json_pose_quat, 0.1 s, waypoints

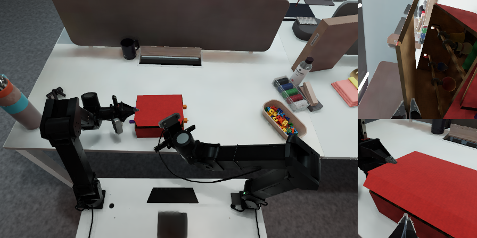R 231 33 165, 78 53 -35, 56 -83 0, 0. L 345 165 115, 15 -99 -3, -20 -1 -98, 3. Camera -182 -1 871, 54 -2 -84, 0 -100 3
{"right": {"position": [0.231, 0.033, 0.165], "rotation": [0.167, -0.784, -0.242, -0.546], "gripper": 0.000}, "left": {"position": [0.345, 0.165, 0.115], "rotation": [0.016, 0.127, -0.705, 0.698], "gripper": 0.003}}

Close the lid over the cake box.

{"right": {"position": [0.230, 0.033, 0.166], "rotation": [0.168, -0.784, -0.245, -0.544]}, "left": {"position": [0.350, 0.167, 0.111], "rotation": [0.000, 0.135, -0.708, 0.693], "gripper": 0.000}}
